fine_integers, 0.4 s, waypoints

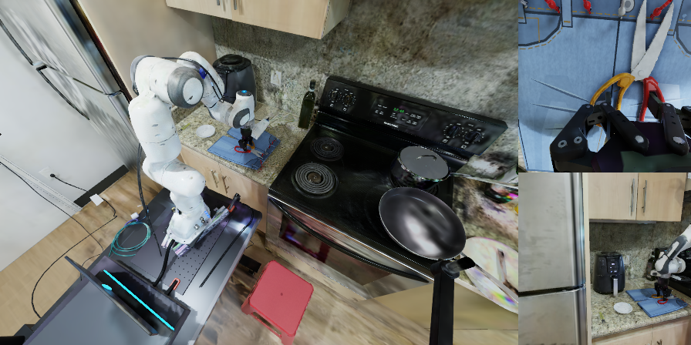R 466 -48 26, 0 0 -100, -100 6 0, 58. Camera -260 -488 881, 54 27 -80, 44 -90 -1
46603,-4777,2642,-21552,22829,9,5803

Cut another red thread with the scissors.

45767,-4601,3090,-21524,22881,83,1789
